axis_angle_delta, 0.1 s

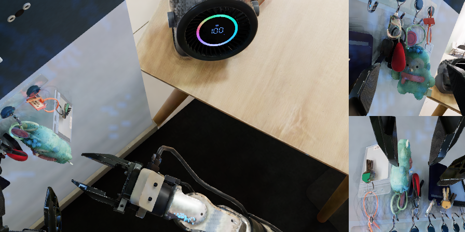R 375 -68 221, 93 35 12, -36 93 7, 37. L 421 15 218, 62 -73 29, -79 -57 24, 80. Camera 243 -118 974, 11 -13 -99, -75 -66 0

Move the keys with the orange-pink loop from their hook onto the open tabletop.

right position: 0.3 -1.9 2.2; rotation: -0.29 0.70 -0.65 11.5; gripper: 3.6
